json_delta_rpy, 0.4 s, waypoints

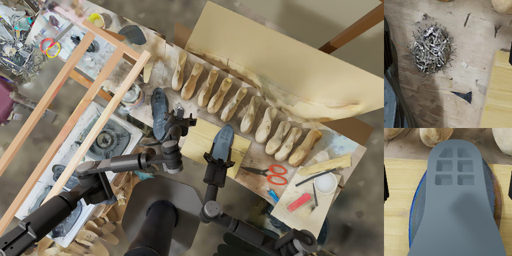R 556 -157 91, 82 2 -57, 1 -100 -2, 74. L 636 63 137, 42 5 -91, 12 -99 0, 72. Camera 535 -17 1364, 4 1 -100, 33 -94 0

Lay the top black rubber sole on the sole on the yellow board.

{"right": {"position": {"x": -20.4, "y": -6.2, "z": 53.9}, "rotation": {"roll": -1.3, "pitch": -0.5, "yaw": 0.6}, "grip": 1.00}, "left": {"position": {"x": -0.1, "y": -0.1, "z": -0.1}, "grip": 1.00}}
